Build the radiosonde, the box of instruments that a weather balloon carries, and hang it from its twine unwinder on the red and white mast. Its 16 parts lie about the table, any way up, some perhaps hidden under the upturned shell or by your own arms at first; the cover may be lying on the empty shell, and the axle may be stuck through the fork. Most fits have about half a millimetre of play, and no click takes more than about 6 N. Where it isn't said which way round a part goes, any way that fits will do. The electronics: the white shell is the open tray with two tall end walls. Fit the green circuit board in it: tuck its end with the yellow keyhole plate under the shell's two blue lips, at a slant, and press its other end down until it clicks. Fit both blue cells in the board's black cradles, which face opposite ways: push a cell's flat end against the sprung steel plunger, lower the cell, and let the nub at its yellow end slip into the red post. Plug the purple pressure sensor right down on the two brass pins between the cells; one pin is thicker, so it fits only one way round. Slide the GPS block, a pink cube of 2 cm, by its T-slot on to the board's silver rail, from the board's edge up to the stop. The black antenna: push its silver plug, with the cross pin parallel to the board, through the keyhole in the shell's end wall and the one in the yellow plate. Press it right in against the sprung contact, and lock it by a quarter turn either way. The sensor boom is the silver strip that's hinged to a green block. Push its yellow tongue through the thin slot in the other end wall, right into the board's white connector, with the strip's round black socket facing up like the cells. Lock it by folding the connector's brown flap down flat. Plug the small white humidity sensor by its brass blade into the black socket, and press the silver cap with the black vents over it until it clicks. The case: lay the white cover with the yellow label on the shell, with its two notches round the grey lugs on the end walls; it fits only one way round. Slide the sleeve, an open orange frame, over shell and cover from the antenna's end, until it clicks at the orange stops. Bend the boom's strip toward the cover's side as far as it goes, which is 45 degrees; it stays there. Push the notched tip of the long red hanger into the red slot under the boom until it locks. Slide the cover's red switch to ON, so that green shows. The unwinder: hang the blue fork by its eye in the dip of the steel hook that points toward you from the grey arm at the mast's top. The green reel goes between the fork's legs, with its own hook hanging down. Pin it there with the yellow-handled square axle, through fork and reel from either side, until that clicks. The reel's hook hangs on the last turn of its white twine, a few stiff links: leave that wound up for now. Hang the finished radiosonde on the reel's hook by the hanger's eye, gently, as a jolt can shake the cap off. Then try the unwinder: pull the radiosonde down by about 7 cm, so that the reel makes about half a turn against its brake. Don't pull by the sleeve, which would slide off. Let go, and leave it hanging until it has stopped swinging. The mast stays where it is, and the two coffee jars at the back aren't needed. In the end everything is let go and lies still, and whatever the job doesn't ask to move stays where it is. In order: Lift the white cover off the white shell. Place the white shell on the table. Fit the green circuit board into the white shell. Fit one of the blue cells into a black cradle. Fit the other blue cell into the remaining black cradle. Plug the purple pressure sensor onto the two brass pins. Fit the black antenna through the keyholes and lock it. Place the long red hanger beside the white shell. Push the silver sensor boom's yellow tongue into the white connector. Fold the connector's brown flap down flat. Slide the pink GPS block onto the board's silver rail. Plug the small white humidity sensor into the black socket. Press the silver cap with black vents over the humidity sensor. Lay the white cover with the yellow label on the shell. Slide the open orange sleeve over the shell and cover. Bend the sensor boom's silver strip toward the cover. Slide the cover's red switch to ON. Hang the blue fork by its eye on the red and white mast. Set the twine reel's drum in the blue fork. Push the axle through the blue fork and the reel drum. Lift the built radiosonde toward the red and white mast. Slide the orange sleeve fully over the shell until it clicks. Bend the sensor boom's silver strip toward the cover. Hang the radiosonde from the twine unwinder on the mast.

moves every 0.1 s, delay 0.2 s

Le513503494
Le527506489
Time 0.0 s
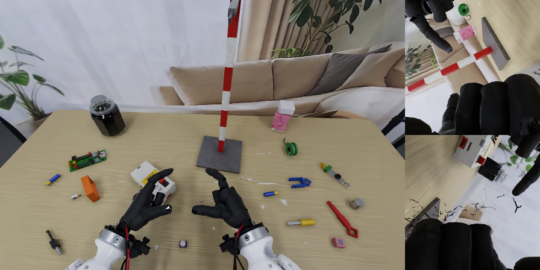C548 R498625306404493528474480406097e575593197 L478620304598487515489523597094e415590191

Le534507487
L497500501
L497500501
hold
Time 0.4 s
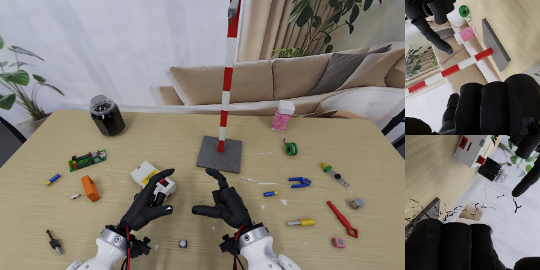C548 R498625306404493528474480406097e575593197 L479620304598487514489522597094e422592188

hold
hold
hold
L496501503503503507500
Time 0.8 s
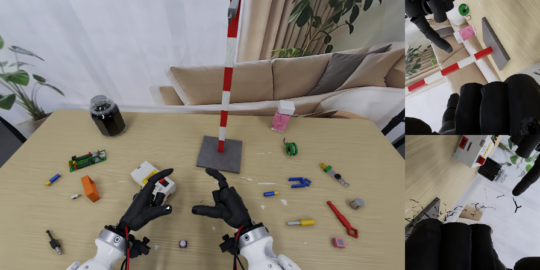C548 R498625306404493528474480406097e575593197 L478620304598487515489523597094e423592188

L492502505505506515500
L489501508507506518500
L489500509507506517500
L490500509507507517500
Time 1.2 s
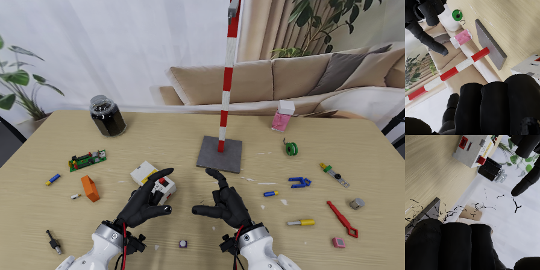C548 R498625306404493528474480406097e575593197 L477621305600500509491517598094e420592190

L490500509507507518500
L490500508507507518500
L490500508506507517500
L491500508506507517500
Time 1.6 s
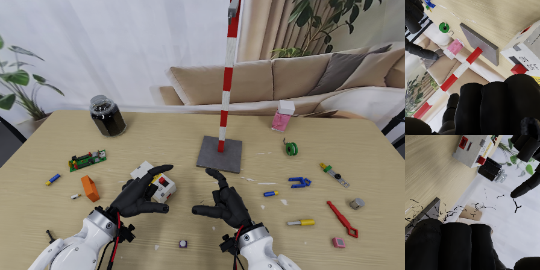C548 R498625306404493528474480406097e575593197 L472622308597524501498506600094e413591195

L491500508507506518500
L492500508507507518500
L492500507506507517500
L492500508507507517500
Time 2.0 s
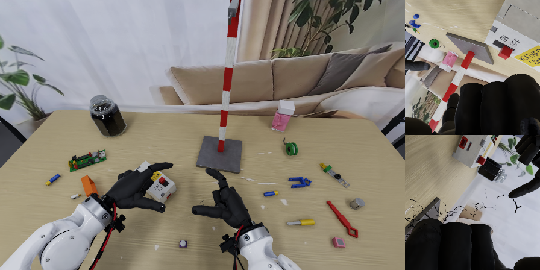C548 R498625306404493528474480406097e575593197 L469623311587548495507497600094e407589200

L492500507507507517500
L492500507506507518500
L492500507506507518500
L492500508507507517500
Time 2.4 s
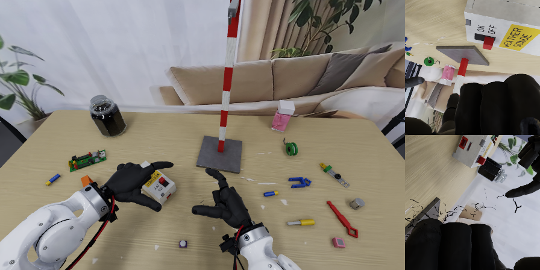C548 R498625306404493528474480406097e575593197 L465624314572569493518491598094e402586205

L492500508507507517500
L492500507506507517500
L492500507506508517500
L492501507506508518500
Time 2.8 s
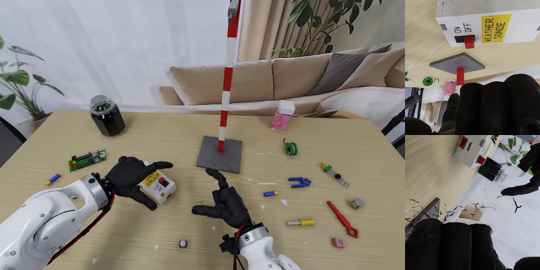C548 R498625306404493528474480406097e575593197 L461625317552585494530488595094e397584210

L492501507507507518500
L493500507507507517500
L493501507506507517500
L492500507506507517500
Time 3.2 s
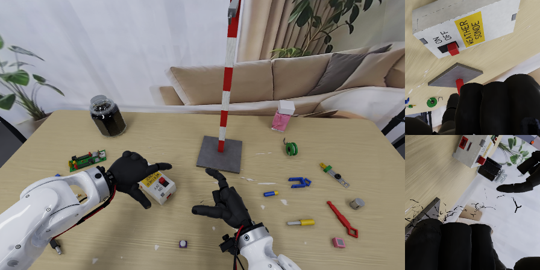C548 R498625306404493528474480406097e575593197 L457626320528596499542489590094e394581215

L492500507506507518500
L496500504504504510500
L497500503503504508500
L495501504504505511500
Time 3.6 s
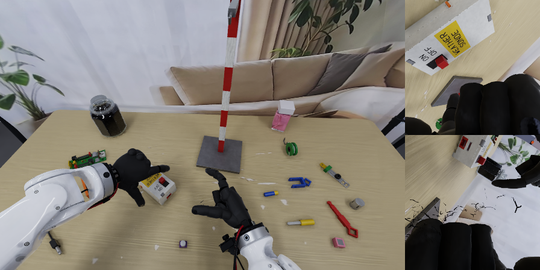C548 R498625306404493528474480406097e575593197 L454626322506600505551493586094e393579219

L495500505504505512500
L496500504504504511500
L495501504504504511500
L495501504504505511500
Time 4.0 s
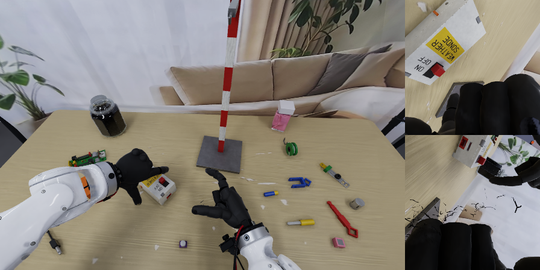C548 R498625306404493528474480406097e575593197 L452626324491599511558496582094e392577221

L497500503502503507500
hold
hold
hold
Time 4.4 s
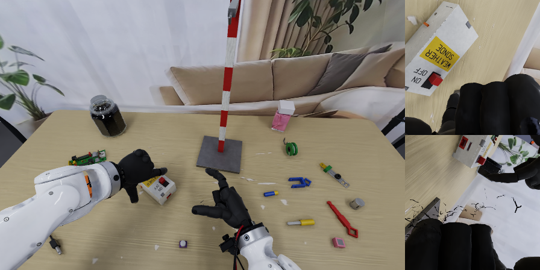C548 R498625306404493528474480406097e575593197 L450627326480597516562500579094e391577223

hold
L498510508
L497519516
L496523518
L497519517
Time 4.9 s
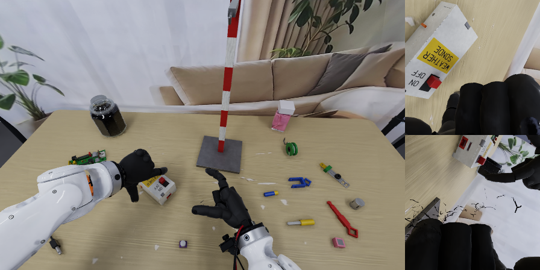C548 R498625306404493528474480406097e575593197 L450629328480597516562500579094e392577224

L498514513
L498512510
L498511508
L498511507
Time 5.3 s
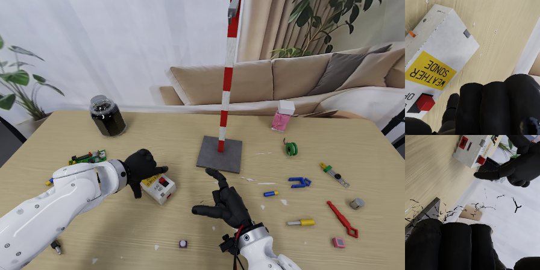C548 R498625306404493528474480406097e575593197 L449636333480597516562500579094e396579228

L499508505
L500506502500501500481
L502506500500501500481
L502505499500500500492
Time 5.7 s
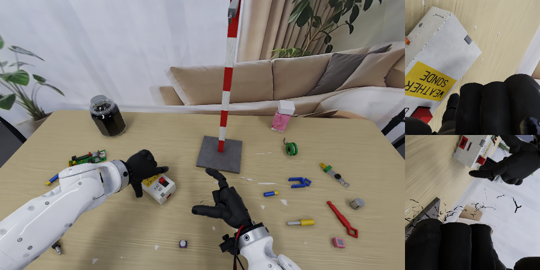C548 R498625306404493528474480406097e575593197 L448640335480597515562501579089e397580230

L503504497
L504503495
L505503495
L503503496500500500460
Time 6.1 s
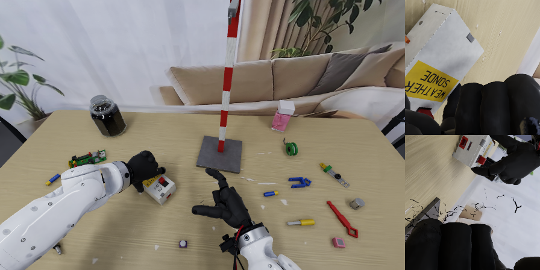C548 R498625306404493528474480406097e575593197 L449641335480597516562500578075e398580230

L501502498500500500460
L500502499500500500460
L500502499500500500460
L500502499500500500460
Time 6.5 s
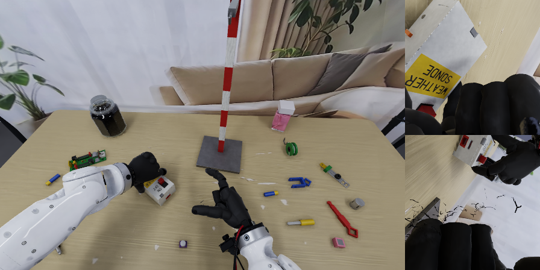C548 R498625306404493528474480406097e575593197 L450641335480597516562500578070e398581230

L500502499
L500502499
L500502499
L500502499
L500502499
L500502499
L499502499
L500502499
L500502499e510510493
L499502499e520518487
L499502498e526521485
L499502498e528520486
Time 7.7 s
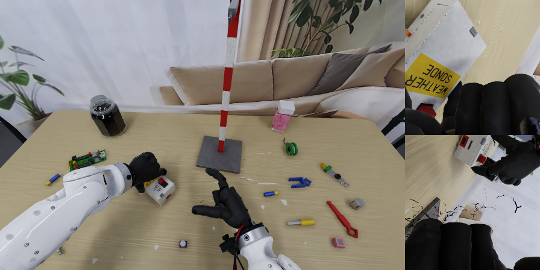C548 R498625306404493528474480406097e575593197 L450641335479596517563500578070e400583228

L499502498e530519488
L501502497e536520488
L500502497e541520488
L498503497e544518489
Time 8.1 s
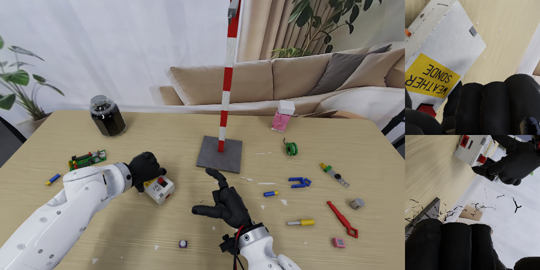C548 R498625306404493528474480406097e575593197 L450641335479596518563500578070e410590224

L497504496e543515491
L496505495497498500490
L496506495497499500490
L497504496
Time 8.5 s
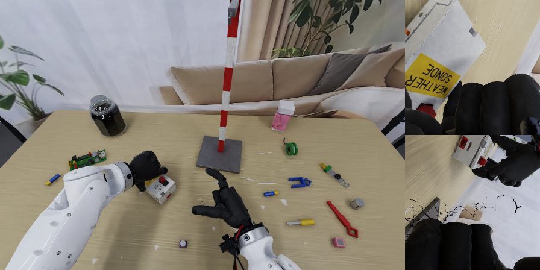C548 R498625306404493528474480406097e575593197 L451640335480596518563498578070e420594221

L498504497
L498503497
L498502498
L499502499
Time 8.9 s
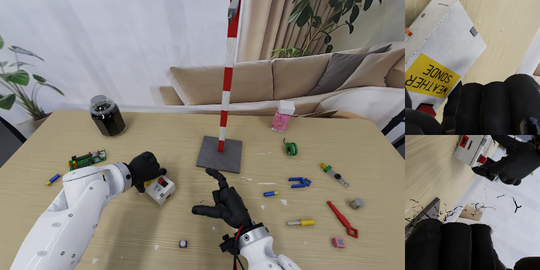C548 R498625306404493528474480406097e575593197 L450641335480597516562499578070e424595221

hold
hold
hold
hold
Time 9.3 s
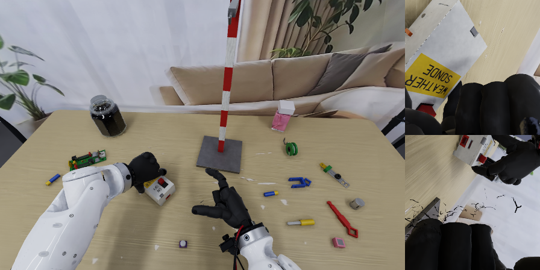C548 R498625306404493528474480406097e575593197 L450641334480597516563500578070e425596220

L499486499
L499471499
L503453496506501498490
L505445492512503495490
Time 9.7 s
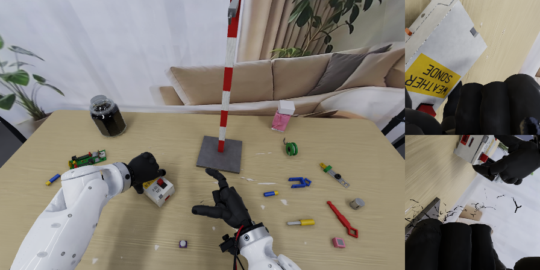C548 R498625306404493528474480406097e575593197 L450639333479597514563502578070e424596219

L503445482516503494490e477496466
L498446476518503494490e472492459
L491450470518502497490
L485452468517500499490
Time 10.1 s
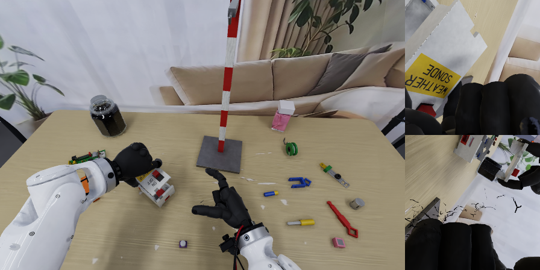C548 R498625306404493528474480406097e575593197 L451619329487594531564485575070e421595210

L474459468515495501490
L466464468513492502490
L465482472508491503490
L468495476503492504490
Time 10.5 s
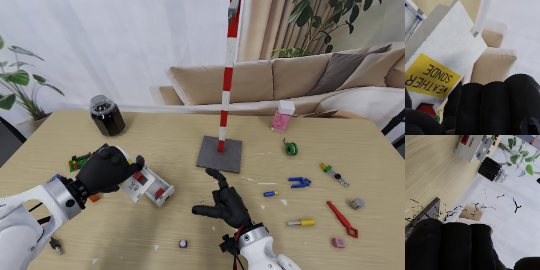C548 R498625306404493528474480406097e575593197 L443601317486585551562467572070e415590191

L470502479501492504490
L481499487502495503490
L485508488499497502490
L483515486496497503490
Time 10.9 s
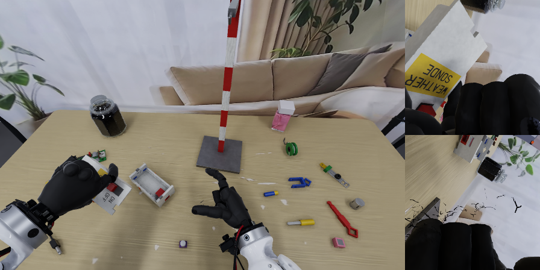C548 R498625306404493528474480406097e575593197 L430600307476582552555467577070e415585177

L478521483495496504490
L486513488497498502490
L491517488496500501490
L493523487494501501490
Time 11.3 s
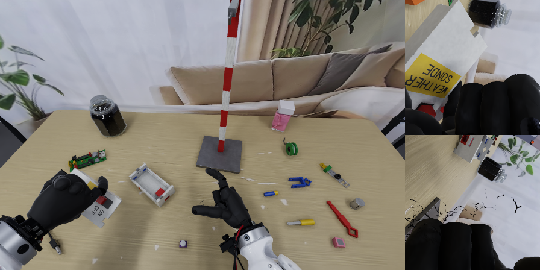C548 R498625306404493528474480406097e575593197 L423606302470583547553474581070e415581172

L491530484491501501490
L495519489494501501490
L498519489494502500490
L501524486493504499490
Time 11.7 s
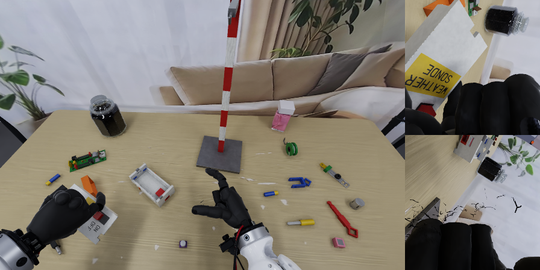C548 R498625306404493528474480406097e575593197 L420616296469587539554482583070e414579169

L501531483490504498490
L502520489493503498490
L504519489494503497490
L507524485492504496490
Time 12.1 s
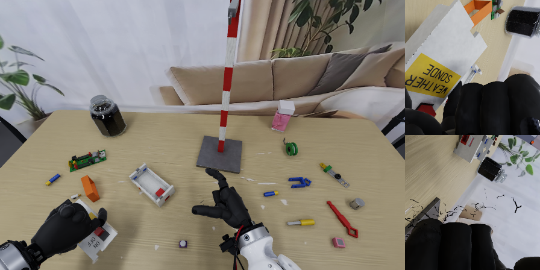C548 R498625306404493528474480406097e575593197 L419626290471591530557491582070e412577169

L507528482490504495490
L505518488493503496490
L503515494497502498490
L504515497499502498490
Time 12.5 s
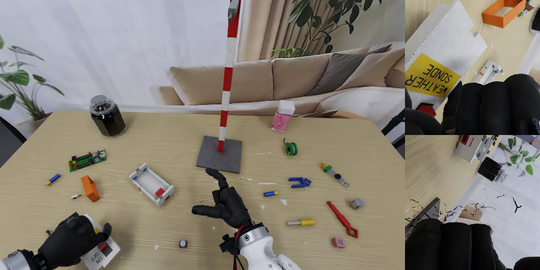C548 R498625306404493528474480406097e575593197 L421636284477595520560498580070e410576169

L504515498
L503511500499501499490
L502508501
L502504502
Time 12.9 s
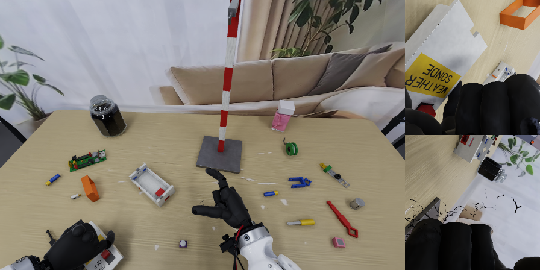C548 R498625306404493528474480406097e575593197 L421642282479596517561499579070e409576170

L502504502
L502504503
L502505503
L502505503
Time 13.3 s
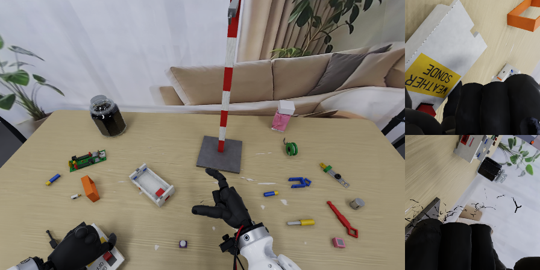C548 R498625306404493528474480406097e575593197 L421645281480597516561500579070e409577171

L502503503
L501501502
hold
hold
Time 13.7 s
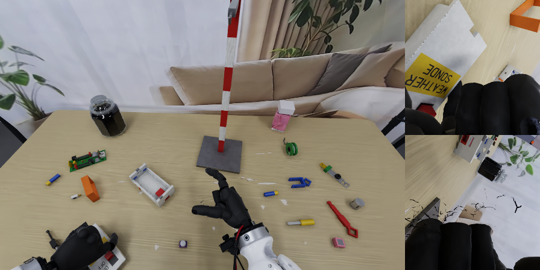C548 R498625306404493528474480406097e575593197 L422647282480596517562499579069e409578171

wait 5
L500501501500501500514
L499500500500501500509
L497500502500500500524
L496499504500500500517
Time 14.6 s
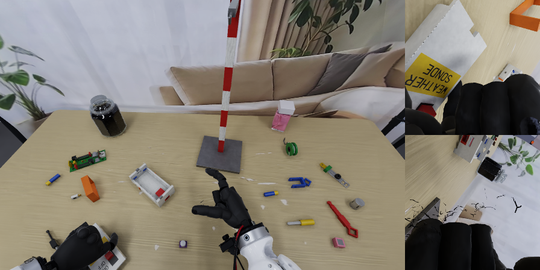C548 R498625306404493528474480406097e575593197 L421647282480596517562499578070e409578172

L496494506500500500508
L496490506
L500477504
L504466500
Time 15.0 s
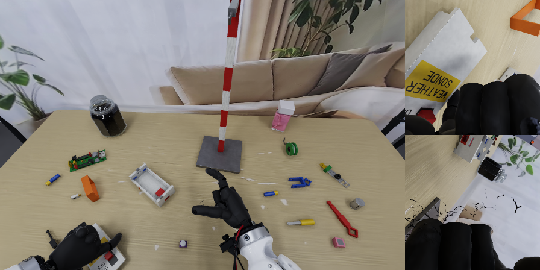C548 R498625306404493528474480406097e575593197 L420647282480597516562500579087e408577172

L505475500
L502490501
L501498501
L501498502
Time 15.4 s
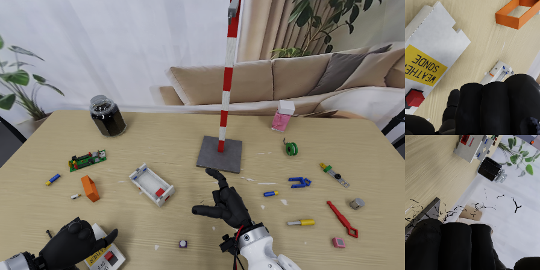C548 R498625306404493528474480406097e575593197 L420639282480597516562500578087e408576170

L502498502
L502498502
L501498502
L501498501
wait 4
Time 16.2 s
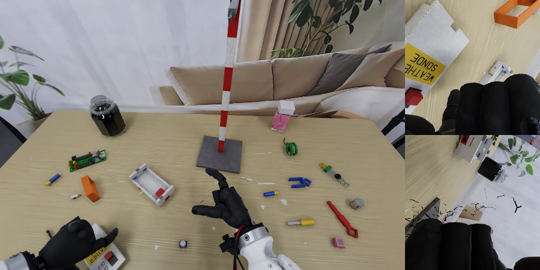C548 R498625306404493528474480406097e575593197 L421638282480597517562499578087e407575170

Le487492501
Le475484503
L500502498e470479506
L501502498e469478508
Le467475511
Le465472514
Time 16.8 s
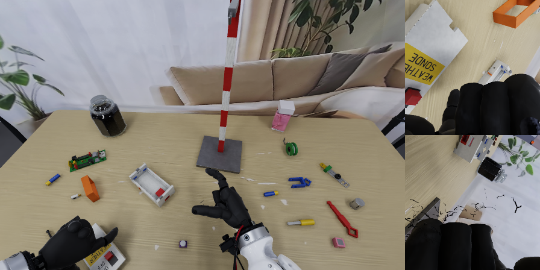C548 R498625306404493528474480406097e575593197 L421638283480596517562499578087e401572171

Le465471517
L499502499e466470520
L499501499e467469522
L499502498
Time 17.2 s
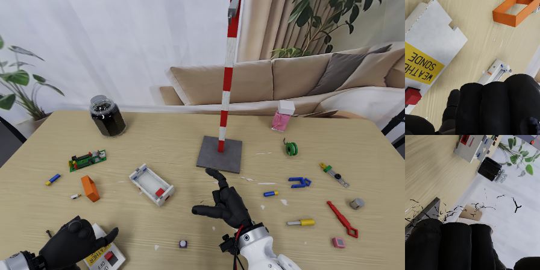C548 R498625306404493528474480406097e575593197 L421638283480596518563499578087e391563175

L499502498
hold
hold
hold
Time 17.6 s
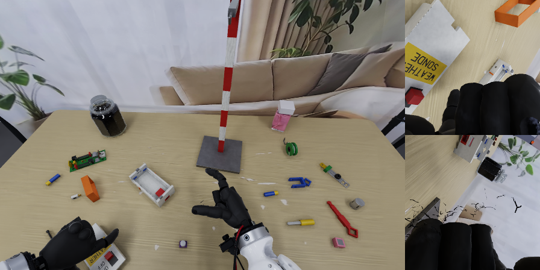C548 R498625306404493528474480406097e575593197 L421638282480596517562499578087e385558179

hold
hold
L504496514504499502460
L508492528507498505460
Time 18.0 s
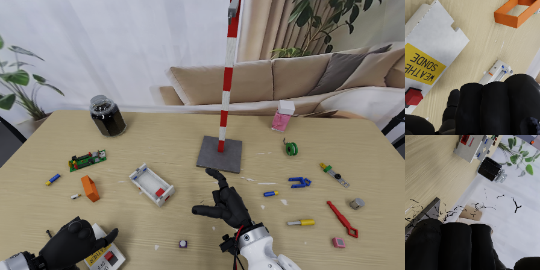C548 R498625306404493528474480406097e575593197 L421638282480597517562499578087e384557180

L511488537510498506460
L509491525507499503475
L509490524506498502487
L508489530508497504500
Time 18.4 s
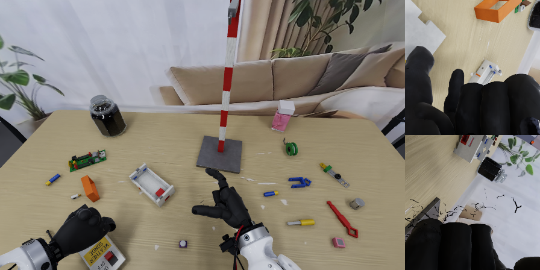C548 R498625306404493528474480406097e575593197 L423636292473593524560497580028e385562184

L511486536510497504500
L508490524506498502500
L507489524506497501500
L507487529508494502500
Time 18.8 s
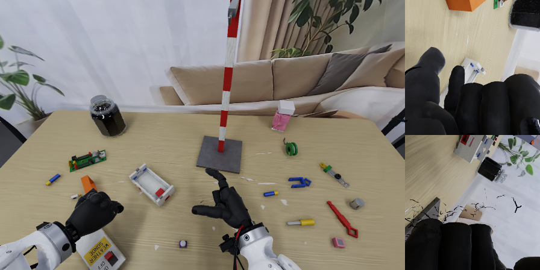C548 R498625306404493528474480406097e575593197 L426632303467589532558492581021e388569189

L509483535509493501500
L507488524506496500500
L505487524507495500500
L505486529508492500500
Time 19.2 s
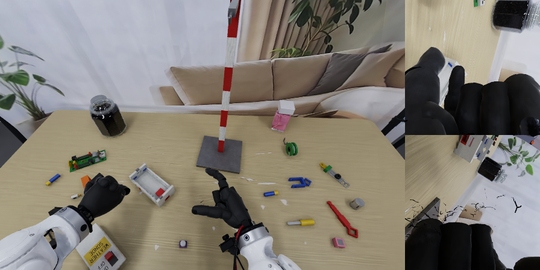C548 R498625306404493528474480406097e575593197 L428628313463585538552485584021e393577194

L507482534509491500500
L505488522506494500500
L504488522506492498500
L503486528507488497500
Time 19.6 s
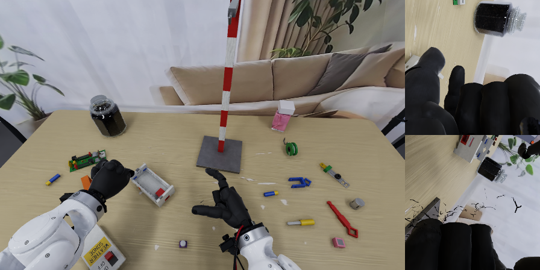C548 R498625306404493528474480406097e575593197 L430623324458580542543477587021e399584200

L504485525506490497500
L503487524506488496500
L501488527506484495500
L503490526505483493500
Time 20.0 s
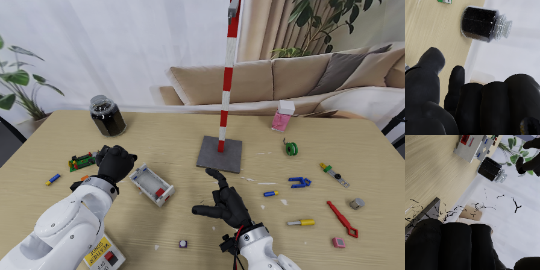C548 R498625306404493528474480406097e575593197 L431618333454579542529469590021e407590206

L501493523505482492500
L501498519503482492500
L502501516501482492500
L502504512500482491500
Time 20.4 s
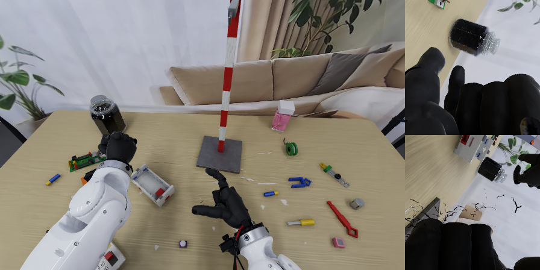C548 R498625306404493528474480406097e575593197 L431615342452580535502461592021e421595215

L503506510500483491500
L504510507498483491500
L505512505497482491500
L508513502496483491500
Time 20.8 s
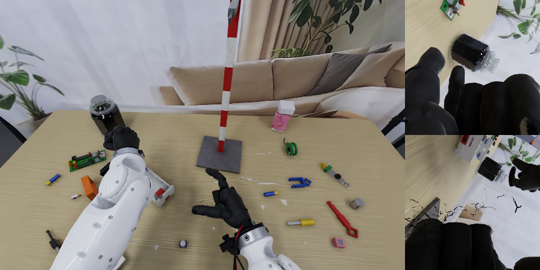C548 R498625306404493528474480406097e575593197 L431618346455586522474464590021e434596224

L509514500495483490500
L512516497494483490500
L513516496494484491500
L515516495493486492500
